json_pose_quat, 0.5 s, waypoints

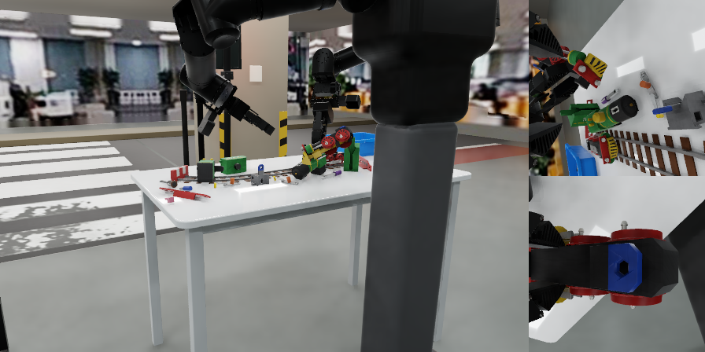R 350 40 141, -46 47 -75, -45 61 65, 36. L 393 218 195, 1 -83 -56, 98 -9 15, 67. Camera -729 828 344, 86 -46 -23, -47 -88 0
{"right": {"position": [0.350, 0.040, 0.141], "rotation": [0.148, 0.306, -0.885, -0.318], "gripper": 0.036}, "left": {"position": [0.393, 0.218, 0.195], "rotation": [0.360, 0.676, 0.569, -0.298], "gripper": 0.067}}

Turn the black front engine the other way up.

{"right": {"position": [0.340, 0.047, 0.132], "rotation": [0.103, 0.448, -0.829, -0.319], "gripper": 0.000}, "left": {"rotation": [0.360, 0.676, 0.570, -0.298]}}
